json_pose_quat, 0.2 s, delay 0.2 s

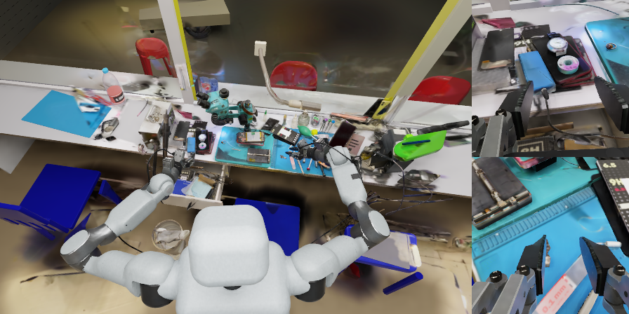R 667 -310 48, 54 56 -63, 72 -69 1, 34. L 630 219 111, 83 -24 -50, -27 -96 1, 56. Camera -107 -18 1215, 54 0 -84, -3 -100 -2
{"right": {"position": [0.667, -0.310, 0.048], "rotation": [0.165, -0.829, -0.357, -0.397], "gripper": 0.034}, "left": {"position": [0.630, 0.219, 0.111], "rotation": [0.071, 0.860, -0.115, 0.493], "gripper": 0.056}}

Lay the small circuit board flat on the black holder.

{"right": {"position": [0.650, -0.314, 0.045], "rotation": [0.174, -0.825, -0.375, -0.386]}, "left": {"rotation": [0.071, 0.859, -0.116, 0.493], "gripper": 0.057}}
